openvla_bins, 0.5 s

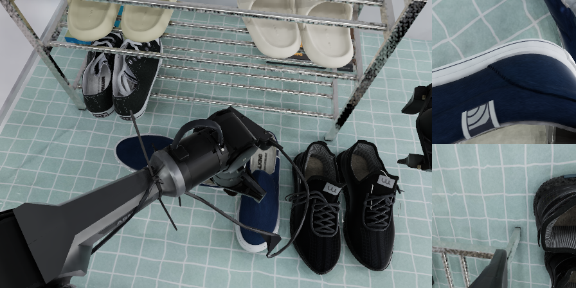R 350 -15 566, 1 19 98, -18 97 -18, 89. L 25 73 603, 4 36 93, 77 58 -25, 15. Camera 690, 0 -46 -89

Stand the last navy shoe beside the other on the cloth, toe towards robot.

128 128 128 128 128 128 230 127 118 138 118 104 58 0
